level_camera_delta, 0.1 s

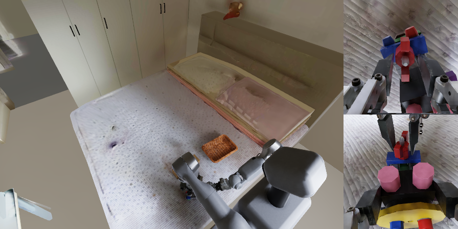R 206 1417 514, -84 54 -7, -9 -1 100, 64. L 135 1413 508, -2 100 3, 33 -2 94, 32. Camera 1495, 0 73 69, 100 0 0

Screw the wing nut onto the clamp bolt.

R500500500500500500480 L500499499500500500501
